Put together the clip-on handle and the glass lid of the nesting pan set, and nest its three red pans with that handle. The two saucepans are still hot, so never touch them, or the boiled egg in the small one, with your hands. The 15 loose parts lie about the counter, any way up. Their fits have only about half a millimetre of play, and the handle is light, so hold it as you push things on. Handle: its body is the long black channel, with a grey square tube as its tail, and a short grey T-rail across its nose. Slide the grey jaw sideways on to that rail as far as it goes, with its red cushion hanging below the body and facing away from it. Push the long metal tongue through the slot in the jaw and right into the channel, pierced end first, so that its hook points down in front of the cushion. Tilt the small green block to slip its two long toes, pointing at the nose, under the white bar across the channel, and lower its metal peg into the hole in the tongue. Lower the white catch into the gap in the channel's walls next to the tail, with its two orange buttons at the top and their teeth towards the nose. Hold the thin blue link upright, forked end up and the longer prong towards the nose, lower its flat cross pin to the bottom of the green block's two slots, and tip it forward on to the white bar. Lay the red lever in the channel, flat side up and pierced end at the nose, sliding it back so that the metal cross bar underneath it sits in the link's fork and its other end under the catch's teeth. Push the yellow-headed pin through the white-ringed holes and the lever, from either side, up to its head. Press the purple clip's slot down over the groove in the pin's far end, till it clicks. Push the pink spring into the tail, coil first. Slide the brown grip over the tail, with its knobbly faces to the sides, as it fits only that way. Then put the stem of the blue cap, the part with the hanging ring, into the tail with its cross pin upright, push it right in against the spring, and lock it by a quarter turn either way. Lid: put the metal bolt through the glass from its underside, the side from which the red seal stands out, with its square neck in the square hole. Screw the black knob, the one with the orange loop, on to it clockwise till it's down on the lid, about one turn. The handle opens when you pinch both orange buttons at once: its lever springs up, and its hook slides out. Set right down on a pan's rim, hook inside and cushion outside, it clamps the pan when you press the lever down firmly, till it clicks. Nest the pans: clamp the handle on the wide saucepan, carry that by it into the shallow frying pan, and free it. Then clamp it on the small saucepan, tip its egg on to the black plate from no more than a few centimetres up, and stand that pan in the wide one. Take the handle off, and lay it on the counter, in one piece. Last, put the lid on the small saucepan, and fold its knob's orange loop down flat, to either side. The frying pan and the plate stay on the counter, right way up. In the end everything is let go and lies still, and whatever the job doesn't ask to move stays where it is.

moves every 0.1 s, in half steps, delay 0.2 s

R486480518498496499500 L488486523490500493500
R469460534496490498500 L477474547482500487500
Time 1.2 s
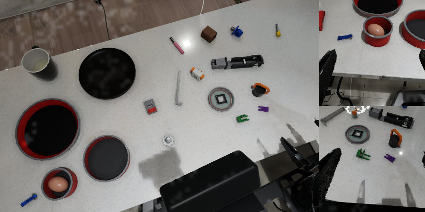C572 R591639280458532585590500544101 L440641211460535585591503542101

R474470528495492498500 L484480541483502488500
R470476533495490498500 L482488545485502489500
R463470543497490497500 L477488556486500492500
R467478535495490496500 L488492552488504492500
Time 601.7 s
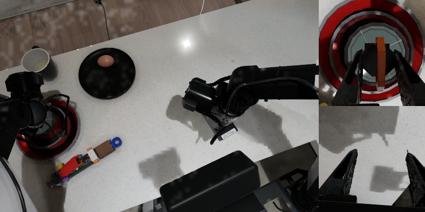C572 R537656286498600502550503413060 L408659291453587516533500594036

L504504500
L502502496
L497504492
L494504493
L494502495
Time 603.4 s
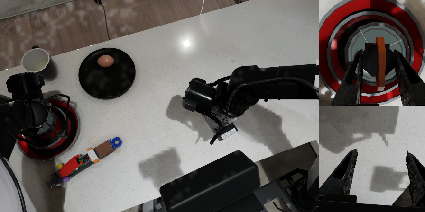C572 R537656286498600502550503413060 L407660291453586517533500594036

L502510501
L500516496
L500514496
L500510496
L500510496
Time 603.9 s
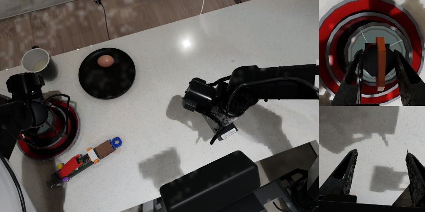C572 R537656286498600502550503413060 L407660292452586518533499594036

L500510496
L502512496
L502510496
L500510496
L500510496
L500500500500500500490
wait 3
L500498500
L501496498
L502496496497502501490
L502494495
L505496498
L507500499
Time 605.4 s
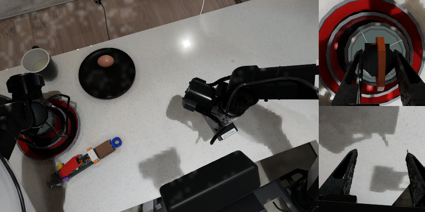C572 R537656286498600502550503413060 L407660291452586517533499594036

L504500495
L501500492
L497500492
L497502492
L496498500
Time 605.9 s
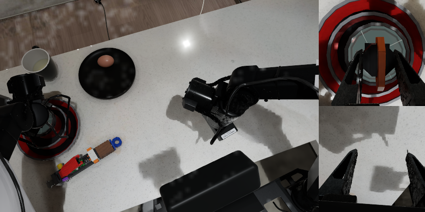C572 R537656286498600502550503413060 L408660291452586517534500594036

L496494505
L499496506
L504498506
L505498504
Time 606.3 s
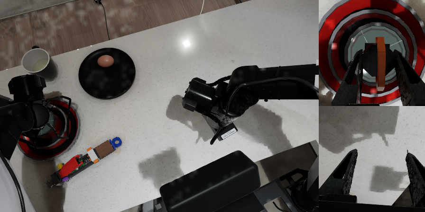C572 R537656286498600502550503413060 L408661291452586516534501594036

L506498501
L502498496
L500498496
L495500496
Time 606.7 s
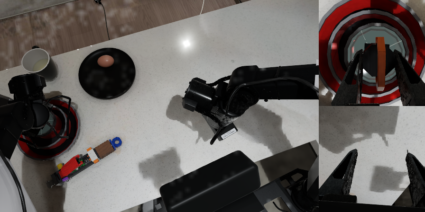C572 R537656286498600502550503413060 L408661291452586517534500594036

L495500496
L500500500
L503500503
L504506502
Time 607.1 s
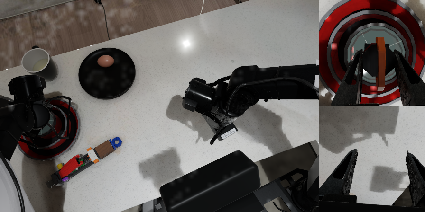C572 R537656286498600502550503413060 L408661291452586517534500594036

L502510501499500497490
L500510500
L502510501
L502510501
L502510501
L502510501
L502510501
L503510499
L502510501
L502510501498500499523
L503510499498500499523
L502508501498500499520
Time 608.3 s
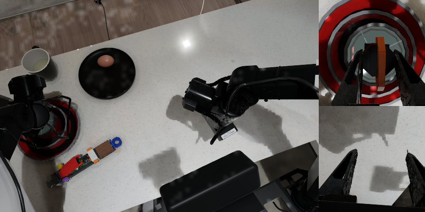C572 R537656286498600502550503413060 L408662291452586516534501594046

L499494502
L500494500
hold
L500496500
